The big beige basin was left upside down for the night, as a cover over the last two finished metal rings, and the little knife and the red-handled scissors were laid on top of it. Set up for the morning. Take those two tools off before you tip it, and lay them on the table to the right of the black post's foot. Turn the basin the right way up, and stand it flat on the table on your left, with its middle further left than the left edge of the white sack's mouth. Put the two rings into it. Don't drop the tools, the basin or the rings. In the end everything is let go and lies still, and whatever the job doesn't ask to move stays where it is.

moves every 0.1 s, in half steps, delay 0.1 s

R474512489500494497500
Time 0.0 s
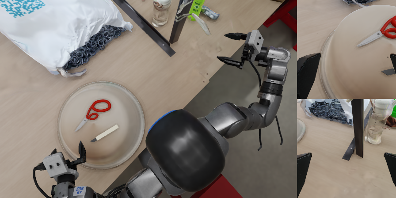C581 R560677321411529535537504593082e588671262 L433681239479559578596496529082e469678188

R445522477502488496500
R406534458502478493500
R384540448502472490500e494512478
R369540443503464489500e495508494
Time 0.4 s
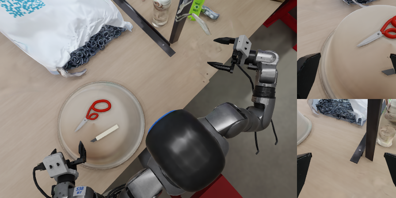C581 R550682317409532528530502595082e587674260 L433681239479559578596496529082e469678188

R361534439503458489500
R358524442503456492494
R360526442503456489494
R363522442502454487495
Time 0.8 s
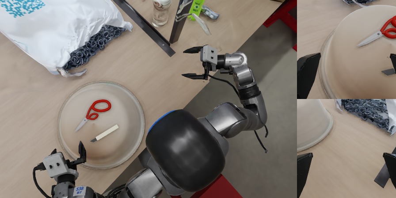C581 R522687307407537503503498600077e583676266 L433681239479559578596496529082e469678188

R363522440501452486500
R366520437501454486500
R369520434500454484500
R372516432501456483495
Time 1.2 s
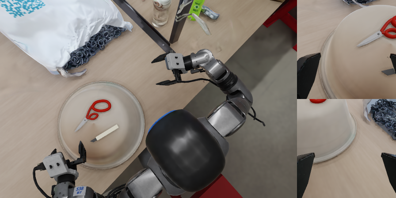C581 R500688298411542481477495597075e573678279 L433681239479559578596496529082e469678188

R375516432503456479495
R377516425503458479500
R381516424504458478500
R384514421506462476500
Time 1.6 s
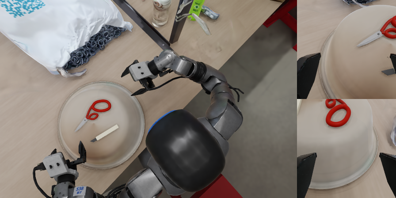C581 R473687285425551457448495585071e548675292 L433681239479559578596496529082e469678188

R387512421508464476500
R396520422508468479500
R402528426510472481500
R431528446508482488500
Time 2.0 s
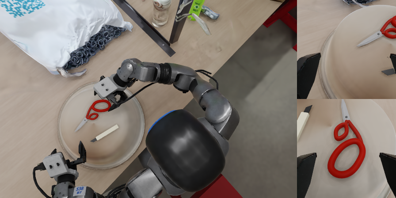C581 R456688272440559446433499574071e527669292 L433681239479559578596496529082e469678188

R454524466507490493500
R477512486506496498500
R486496491507496502500
R493490495505496503500
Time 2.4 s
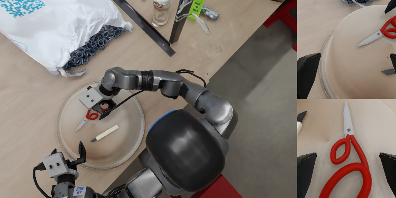C581 R449693266447563444429503570071e517665286 L433681239479559578596496529082e469678188

R492488494504496504500
R493488495504496504500
R493488495504496504500
R495490494
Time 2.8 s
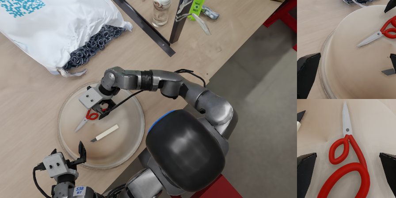C581 R448693266447564444428501570071e517665286 L433681239479559578596496529082e469678188

R496494496
R499496496
hold
hold
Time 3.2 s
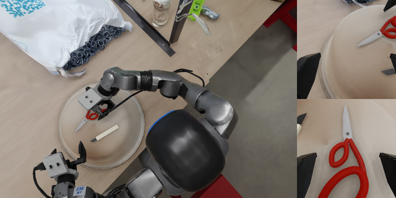C581 R448692265446563444428500569071e516665286 L433681239479559578596496529082e469678188

hold
hold
R499510496500496500500
R498522491500492500500
R496528493500492500500
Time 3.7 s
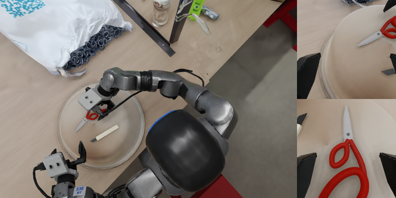C581 R448693265447563443426500568071e516665286 L433681239479559578596496529082e469678188

R498528494500494500500
R499522499
R501518499
R503512500
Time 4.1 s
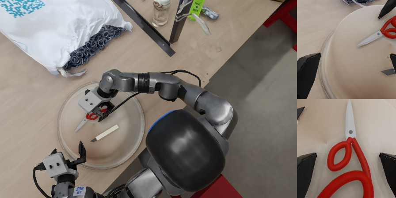C581 R447697264449563442425499566071e515665284 L433681239479559578596496529082e469678188

R503508500
R501506499499500499460
R501506499499500499460
R501504499499500499460
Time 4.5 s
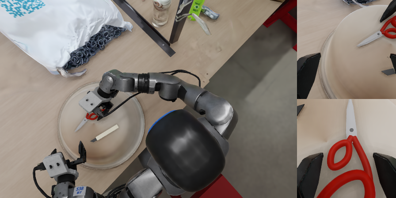C581 R447697264449563442424499565045e515665284 L433681239479559578596496529082e469678188

R503504500500500497460
R503504500500500497460
R501504501500500497460
R501504501
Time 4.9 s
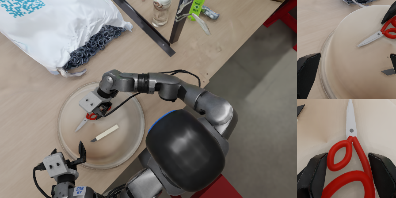C581 R447697264449563442424499565045e515665284 L433681239479559578596496529082e469678188

R501504501
R503504500
R503504500
hold
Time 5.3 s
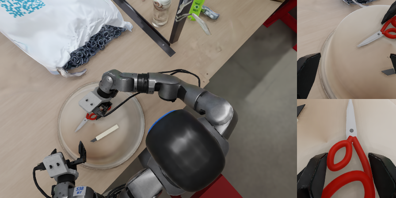C581 R447697264449563442424499565045e515665284 L433681239479559578596496529082e469678188

hold
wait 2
R503490503
R507476505
R521458521496516501490
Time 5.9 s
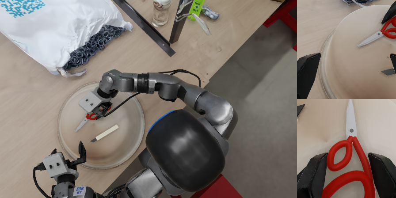C581 R448697264450565442425501566045e517666285 L433681239479559578596496529082e469678188

R531438534494530505490
R554438551488544508490
R571448565487552506490
R590470575487558506490
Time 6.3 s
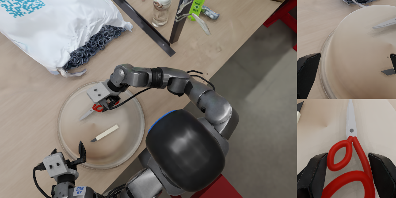C581 R458692275438564454444506583045e527671290 L433681239479559578596496529082e469678188

R596480575491556508490
R600496577493556507490
R602504575495556507490
R605514570496556504490
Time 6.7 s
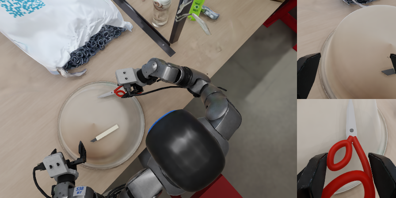C581 R478695288426562475478513597045e546680287 L433681239479559578596496529082e469678188

R608520567498556504490
R611524562499556501490
R614526562501556499490
R617526559504558499490
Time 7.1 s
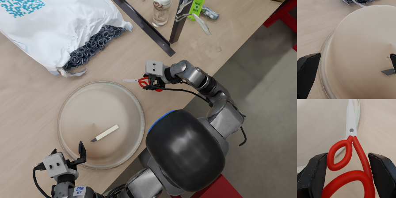C581 R499703297424564498513519597045e563685275 L433681239479559578596496529082e469678188

R620528557506560498490
R623526551506562495490
R627522550509562492490
R632520546508564491490
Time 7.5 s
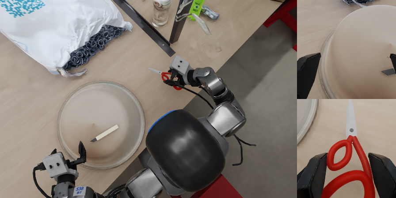C581 R518710304430568522545519587045e572685262 L433681239479559578596496529082e469678188

R635518543509564489490
R633514545511566488490
R636514548509568486490
R628512560509568486490
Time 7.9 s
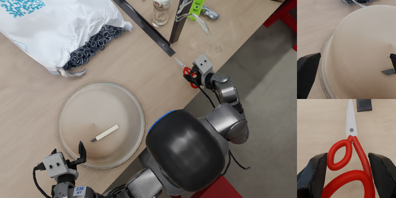C581 R543714311450570551580514559045e573685250 L433681239479559578596496529082e469678188

R622512568509568486490
R611512580511568488490
R608516586509570486490
R601518592509570486490
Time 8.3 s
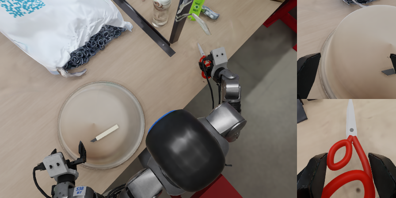C581 R560717326478569569597508522045e566688255 L433681239479559578596496529082e469678188

R595520592508572485490
R587532592508570485490
R580542590508568485490
R559552563505552488490
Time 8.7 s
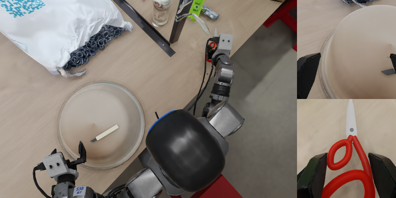C581 R571723344512567574598504481045e556690268 L433681239479559578596496529082e469678188

R540554539503534489490
R526538517505516490490
R519516512506506492490
R511504503503502495490
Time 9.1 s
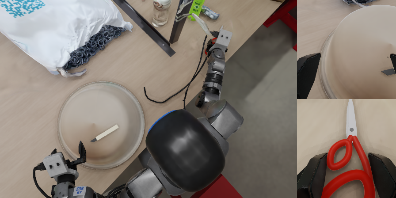C581 R575730349525564573594501467045e552688275 L433681239479559578596496529082e469678188

R507504499
R504504496497500497519
R504504496497500497519
R504504496497500497515
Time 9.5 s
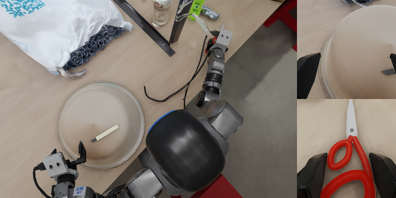C581 R575730350526563573594501466061e552688275 L433681239479559578596496529082e469678188

R506504495
R507504493
R506504495
R506504495
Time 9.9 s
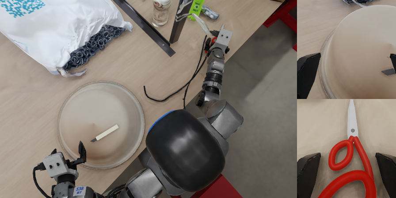C581 R575730350526563573594500466062e552688275 L433681239479559578596496529082e469678188

R504502496
R503502495
R502502496
hold
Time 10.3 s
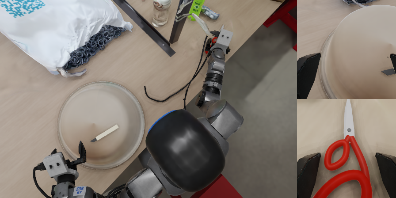C581 R576730349527564572594499466062e552688275 L433681239479559578596496529082e469678188

hold
hold
R497490500
R497476500
R497458497503492500500
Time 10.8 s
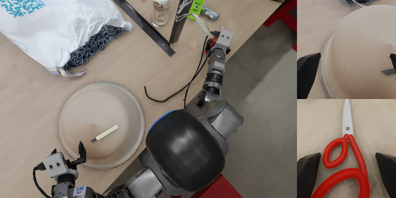C581 R576730348527566570594499465062e553688274 L433681239479559578596496529082e469678188

R499440501510486499500
R493428498524464497500
R485428489531448496500
R473422476534436496500
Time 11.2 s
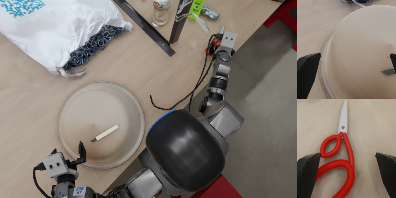C581 R578725343520564574597497477062e556689268 L433681239479559578596496529082e469678188

R463410471538432498500
R457400455537428499500
R455394444535428501500
R451382436532428503495
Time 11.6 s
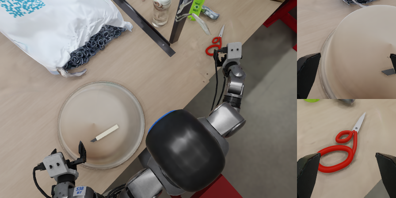C581 R574713332485551585598495520062e568687251 L433681239479559578596496529082e469678188

R449378430530428503495
R446372430524428503495
R443370430521428503500
R431370438515426502500
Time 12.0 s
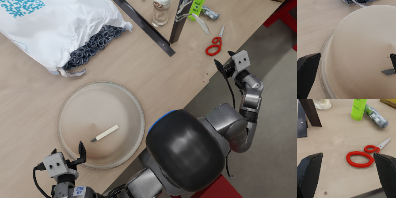C581 R567697320453543577584495554057e576681242 L433681239479559578596496529082e469678188

R426374440511428501500
R411384451504428499500
R402396456499430499500
R387416466496432498495
